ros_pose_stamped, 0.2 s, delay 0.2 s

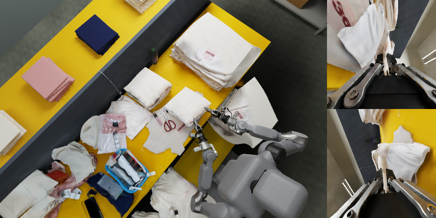R 432 -280 93, 98 15 -15, -15 -2 -99, 12. L 449 -162 89, 84 -52 -17, 14 -9 99, 12. Camera 497 142 1428, 13 -16 -98, -77 -63 0
right_pose: {position: {x: 0.4321, y: -0.2803, z: 0.0932}, orientation: {x: -0.575, y: 0.496, z: -0.424, w: 0.493}}
right_gripper: {position: 0.0121}
left_pose: {position: {x: 0.4490, y: -0.1620, z: 0.0889}, orientation: {x: 0.667, y: 0.371, z: 0.314, w: 0.564}}
left_gripper: {position: 0.0119}

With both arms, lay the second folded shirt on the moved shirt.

right_pose: {position: {x: 0.4299, y: -0.2821, z: 0.0647}, orientation: {x: -0.613, y: 0.532, z: -0.382, w: 0.441}}
right_gripper: {position: 0.0319}
left_pose: {position: {x: 0.4458, y: -0.1634, z: 0.0620}, orientation: {x: 0.709, y: 0.395, z: 0.284, w: 0.511}}
left_gripper: {position: 0.0322}
